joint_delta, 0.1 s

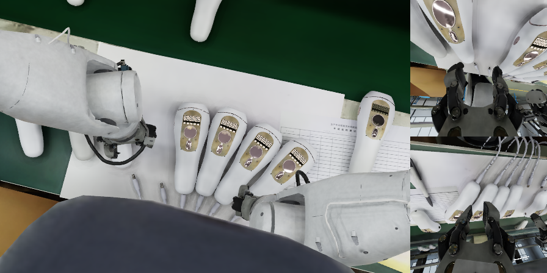R joints 27 -76 -60 -131 -89 -28 27, 227 -93 91, 14 15 -98, -11 98 14, 24. L joints -23 -64 55 -111 -97 38 0, 282 159 89, -11 -4 -99, 34 -94 0, 59. Camera 190 -10 974, 16 4 -99, 24 -97 0

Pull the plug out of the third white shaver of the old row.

R524520490481491505492501 L517451467512475514518499
